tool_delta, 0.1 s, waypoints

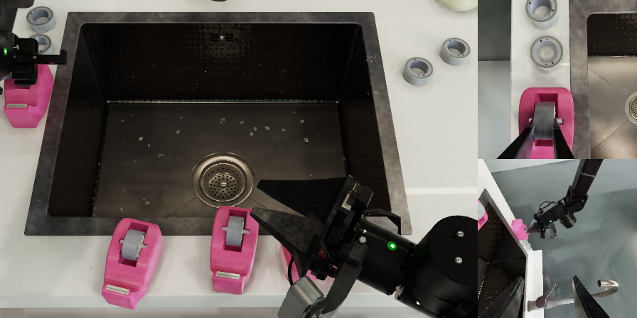R 35 519 259, -88 -5 47, 11 -99 9, 51. L -301 630 517, 0 88 48, 100 1 -2, 18. Camera 686, 1 86 51, 100 -1 0

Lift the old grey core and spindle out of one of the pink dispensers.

R500501499500500500499 L507500487499500501487
